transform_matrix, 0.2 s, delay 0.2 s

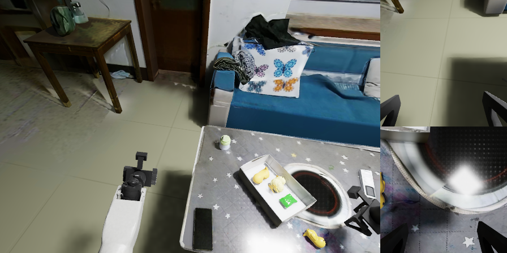R 405 -549 110, 25 17 -95, 57 -82 0, 73. L 596 275 115, 77 7 -64, -3 -99 -15, 89. Base. Camera 158 61 856, 69 1 -72, 1 -100 0
right matrix: 0.782 0.573 0.247 0.405 0.546 -0.820 0.171 -0.549 0.300 0.001 -0.954 0.110; gripper: 0.073
left matrix: 0.639 -0.031 0.769 0.596 -0.133 -0.989 0.070 0.275 0.758 -0.147 -0.636 0.115; gripper: 0.089
base: 0.000 0.000 0.000

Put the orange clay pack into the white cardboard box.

right matrix: 0.848 0.427 0.314 0.384 0.403 -0.904 0.141 -0.578 0.344 0.007 -0.939 0.112; gripper: 0.078
left matrix: 0.638 -0.031 0.769 0.596 -0.133 -0.989 0.070 0.275 0.758 -0.147 -0.635 0.116; gripper: 0.090
